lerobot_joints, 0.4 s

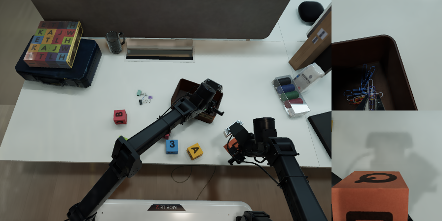R joints 1 74 56 -55 -11 -35, 268 -263 114, 25 20 -95, 61 -79 -1, 44. L joints -47 149 142 -36 -3 -10, 473 -178 101, 51 -50 -70, -60 -79 12, 6. Camera 55 -1 895, 42 2 -91, 3 -100 0
{"right_j1.pos": 1.5, "right_j2.pos": 74.1, "right_j3.pos": 55.9, "right_j4.pos": -54.8, "right_j5.pos": -11.0, "right_j6.pos": -34.9, "right_grip.pos": 50, "left_j1.pos": -46.6, "left_j2.pos": 149.0, "left_j3.pos": 141.9, "left_j4.pos": -35.8, "left_j5.pos": -2.9, "left_j6.pos": -9.7, "left_grip.pos": 6}

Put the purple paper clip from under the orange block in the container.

{"right_j1.pos": 1.5, "right_j2.pos": 74.1, "right_j3.pos": 55.9, "right_j4.pos": -54.8, "right_j5.pos": -11.0, "right_j6.pos": -34.9, "right_grip.pos": 45, "left_j1.pos": -46.7, "left_j2.pos": 150.6, "left_j3.pos": 142.1, "left_j4.pos": -33.3, "left_j5.pos": -2.8, "left_j6.pos": -9.9, "left_grip.pos": 0}
